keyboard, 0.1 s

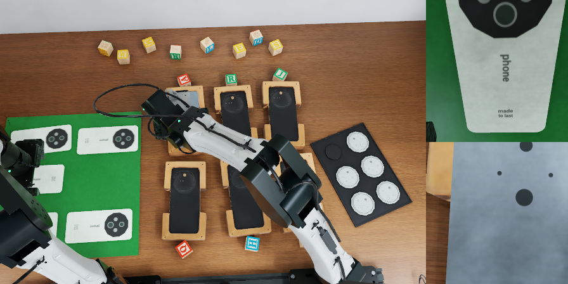R -79 878 404, -5 85 53, 99 -1 11, 93. L -435 865 248, 1 100 -1, -4 1 100, 91. Camera 916, 0 93 36, 100 0 0

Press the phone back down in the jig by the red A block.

R> w1 z2 L> x1
